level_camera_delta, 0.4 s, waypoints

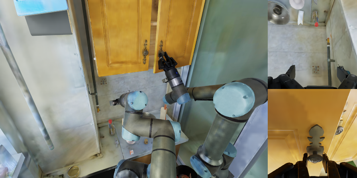R 182 204 813, -36 -71 61, -86 0 -51, 34. L -79 443 654, -32 54 78, -92 0 -38, 88. Camera 1055, 0 49 87, 100 0 0

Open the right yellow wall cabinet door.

R513500484500492500466
